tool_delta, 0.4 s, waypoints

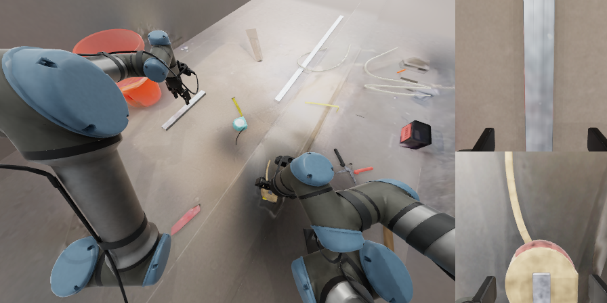R 180 584 88, 0 100 0, 93 0 -36, 87. L -273 577 607, 0 100 0, 82 0 -57, 87. Camera 650, -1 90 43, 100 1 0

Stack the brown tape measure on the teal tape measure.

R500501516500500500501 L500500500500500500499
